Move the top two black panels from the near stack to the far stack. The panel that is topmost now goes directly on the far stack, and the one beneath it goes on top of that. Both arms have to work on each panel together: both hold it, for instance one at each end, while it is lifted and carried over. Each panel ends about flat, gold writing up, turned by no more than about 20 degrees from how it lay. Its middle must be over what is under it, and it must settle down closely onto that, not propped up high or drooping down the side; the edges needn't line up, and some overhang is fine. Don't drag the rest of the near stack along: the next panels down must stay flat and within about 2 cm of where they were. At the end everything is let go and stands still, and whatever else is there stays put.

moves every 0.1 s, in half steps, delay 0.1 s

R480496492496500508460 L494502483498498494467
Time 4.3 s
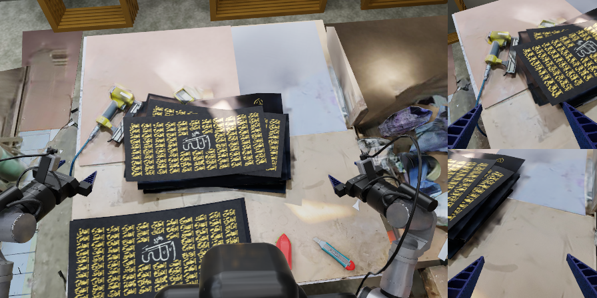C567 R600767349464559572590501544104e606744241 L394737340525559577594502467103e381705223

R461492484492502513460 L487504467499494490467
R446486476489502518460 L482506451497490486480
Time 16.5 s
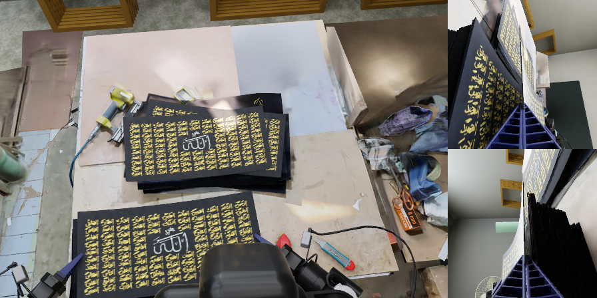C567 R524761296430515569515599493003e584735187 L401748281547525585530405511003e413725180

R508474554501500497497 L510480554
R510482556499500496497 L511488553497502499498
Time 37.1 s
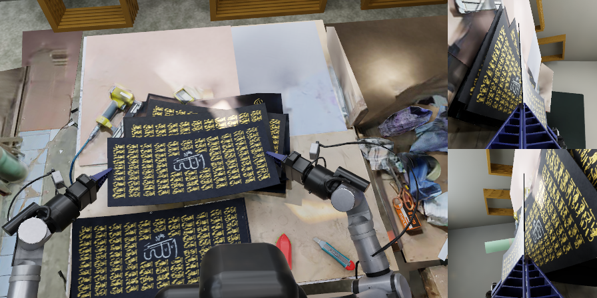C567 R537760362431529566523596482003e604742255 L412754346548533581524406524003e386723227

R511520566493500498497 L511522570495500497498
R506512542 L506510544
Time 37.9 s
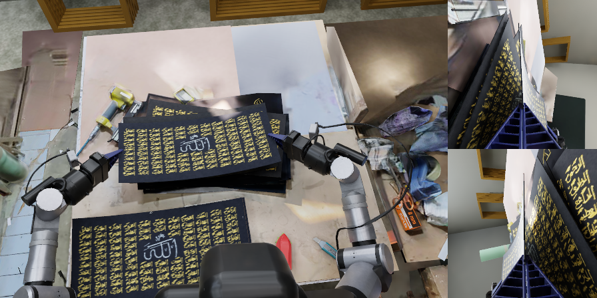C567 R540767381432534565525594477003e596739273 L415763365549536579522407529003e391728247

R504522524 L503518528
R503516520 L501514523499500498498
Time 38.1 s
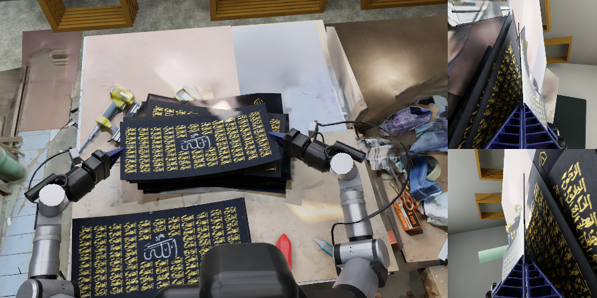C567 R541769384432535564525594476003e593738276 L416766368549536579521407529003e393729251

R501514515 L500512519
R502510512 L501508516
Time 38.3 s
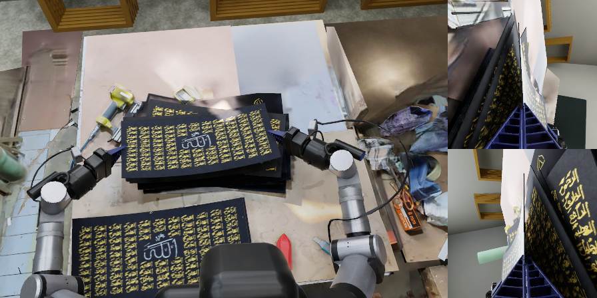C567 R541771386432535564525594476003e591737278 L416768370550536579521407530003e394730254

R501508510 L501506515498500501498
R499508509 L500504513
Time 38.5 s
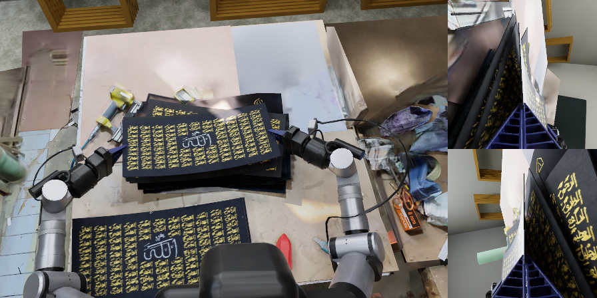C567 R541772387432535564525594476003e590737280 L416769371550537578521407530003e395730255

R499508509498500501497 L499504511
R501508508 L499506511
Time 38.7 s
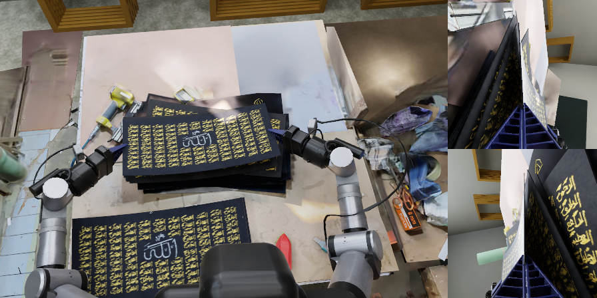C567 R541772388432535564525594475003e590736281 L416769372550537578521407531003e396730257

R501506508 L499506511499498498498
R499504504 L500502506
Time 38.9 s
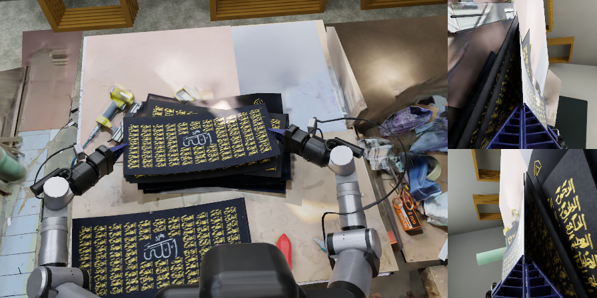C567 R541773389432535564525593475003e589736282 L416770373550537578521407531003e396730258

hold
hold
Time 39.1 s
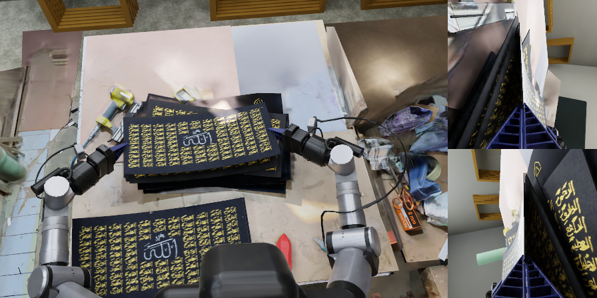C567 R541773389432535564525593475003e588735283 L416770373550537578520407531003e397730258

hold
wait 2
R498504501494500496533 L502500506497500503540
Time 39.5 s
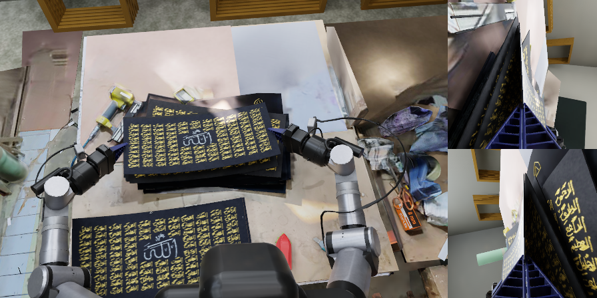C567 R541773389432535564525594475003e588735283 L416770374550537579520407531003e397730258

R497508503493500492533 L505500509493500504540
R494506508492500490524 L506496513490502508540
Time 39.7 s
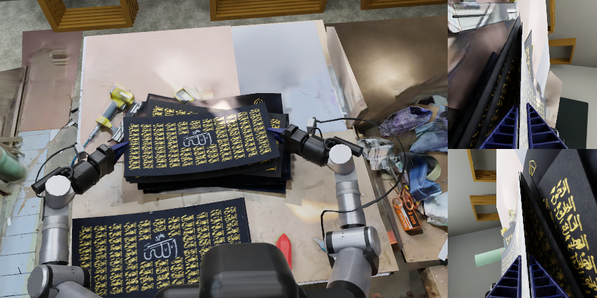C567 R541775389432539563527592472021e588735283 L417771374549539578521408533022e397730259

R494508508490500489505 L507496515487502511537
R498508507490500489500 L505496515487500511524
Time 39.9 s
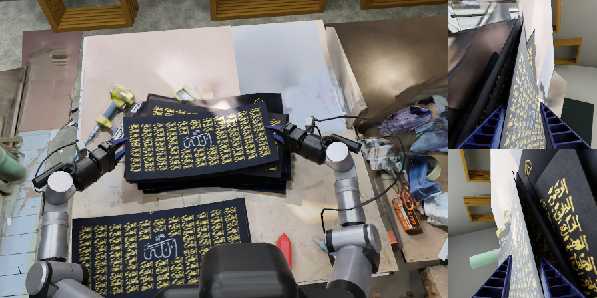C567 R540776390434545561531589468035e588733285 L417771376548546575525411539059e396726261

R501508508492500488500 L504496513490500508510
R532500500496500493500 L477492495495500504500
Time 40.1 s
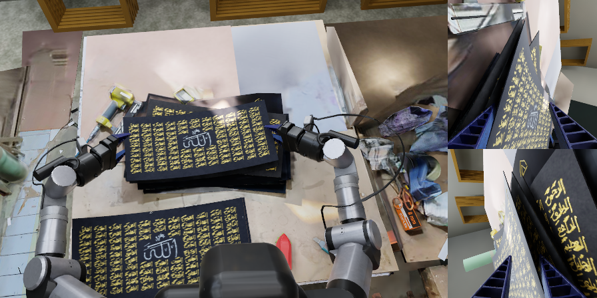C567 R540777390436548560534587466035e588731286 L418771377546549574527413542069e396725263

R558490491 L447490475
R566464482 L442466465
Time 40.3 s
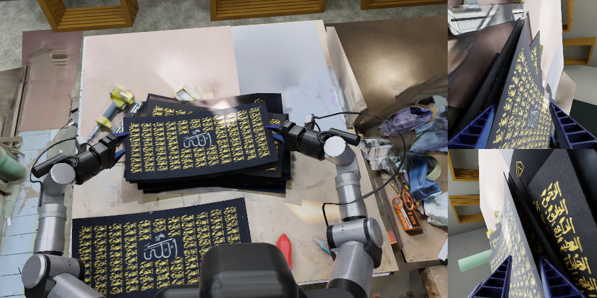C567 R543776389436550558536586465035e589730286 L415770376546551573528414542069e395723263

R550438473 L457440460
R530410469 L478412461
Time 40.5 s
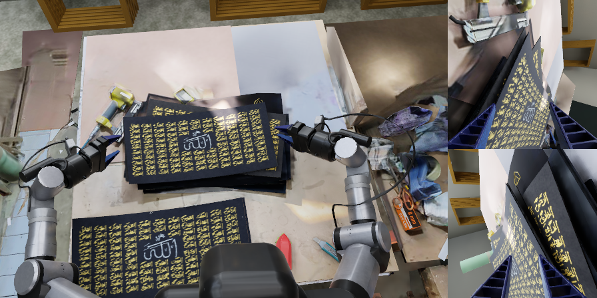C567 R550772387437551559535586464035e594729284 L409765372546551573527414543069e392720259

R520400466 L489404461
R508438480 L499440477
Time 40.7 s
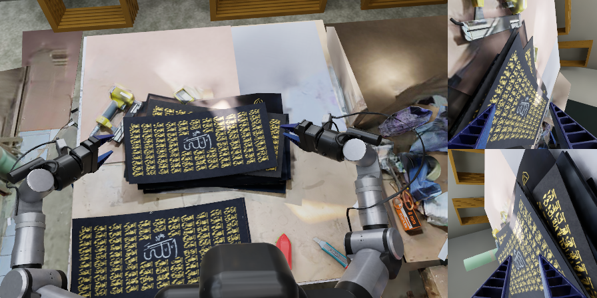C567 R553760383437551559535586463035e601727280 L407753367545551573527414543069e387715254

R503482495 L501486491
L501504497
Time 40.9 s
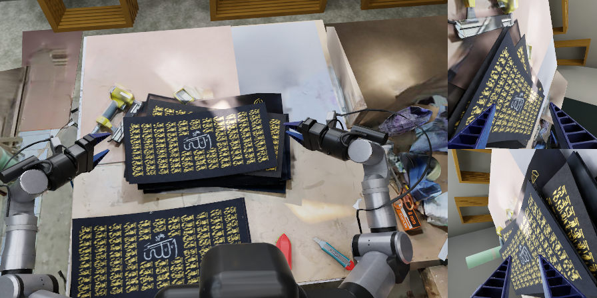C567 R553758382437550559536587465035e603726279 L407751366546551573528414543069e386712252

hold
hold
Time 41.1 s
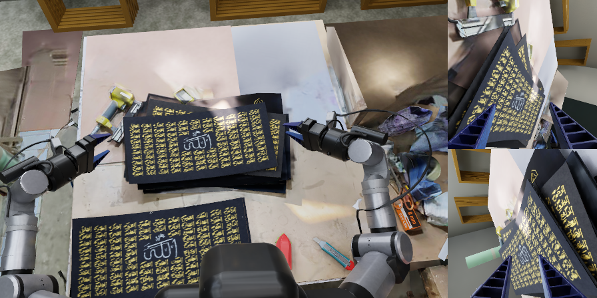C567 R553758382437550559536586465035e603726278 L407751366546551573528414543069e386713252

hold
hold
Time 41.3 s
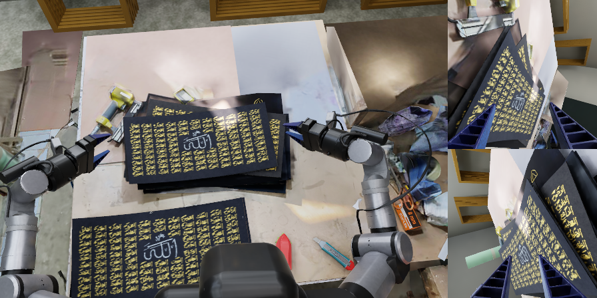C567 R553758382437550559536586465035e603726278 L407751366546551573528414543069e386713252

hold
hold
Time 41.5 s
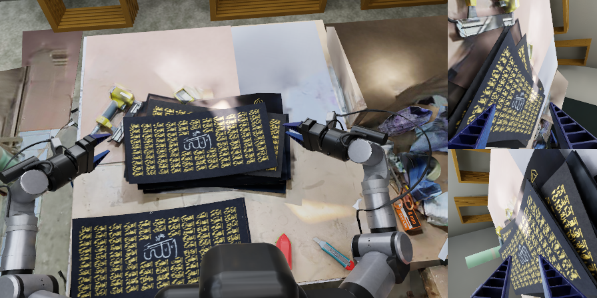C567 R553758382437550559536586465035e603726278 L407751366546551573528414543069e386713252

hold
hold
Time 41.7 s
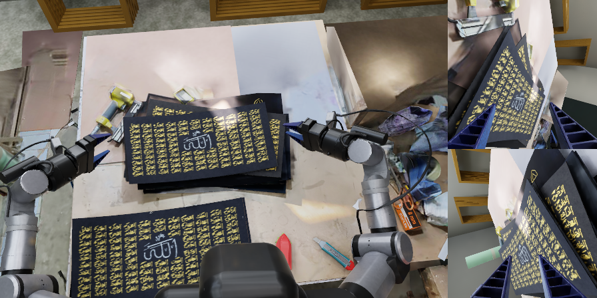C567 R553758382437550559536586465035e603726278 L407751366546551573528414543069e386713252

hold
hold
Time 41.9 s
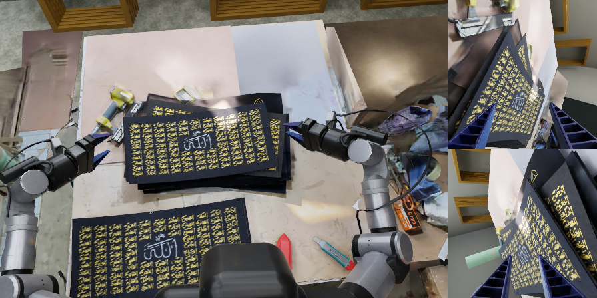C567 R553758382437550559536586465035e603726278 L407751366546551573528414543069e386713252

hold
hold
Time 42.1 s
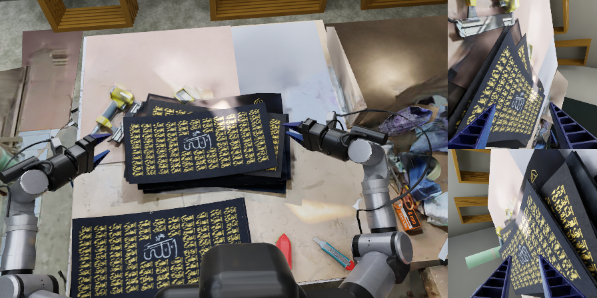C567 R553758382437550559536586465035e603726278 L407751366546551573528414543069e386713252

done
